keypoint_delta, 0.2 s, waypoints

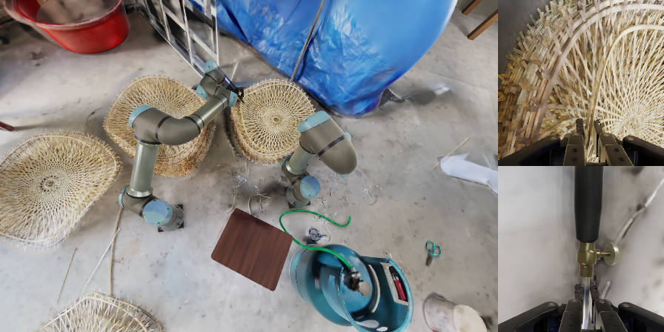R 552 1139 598, -18 96 20, -86 -26 45, 10. L 43 981 866, 62 78 -3, 75 -58 32, 13. Camera 1164, 9 92 38, 100 -9 0

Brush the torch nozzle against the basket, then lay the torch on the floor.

R500500500492498505508502496 L494488497501497501521485509
